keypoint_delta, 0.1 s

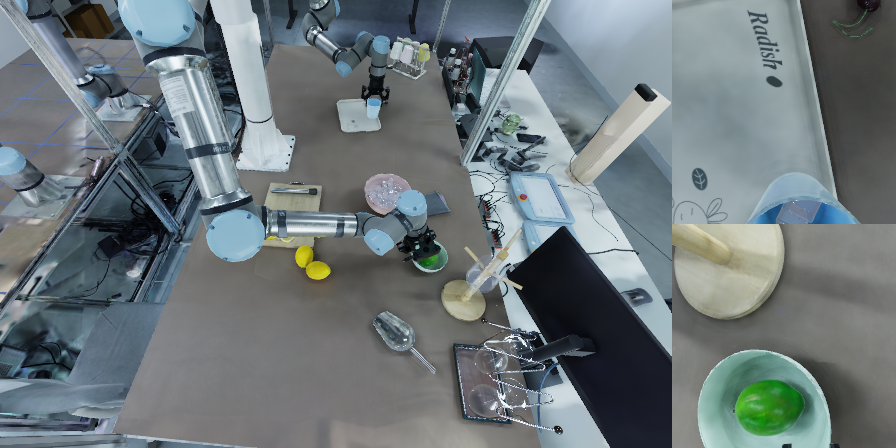R 295 898 528, 29 95 8, -92 30 -25, 25. L 207 896 1420, 0 100 0, 100 0 -8, 77. Camera 1008, 0 81 58, 100 -1 0

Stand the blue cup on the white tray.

R500500500504499501496501498 L470509619460500502541500496
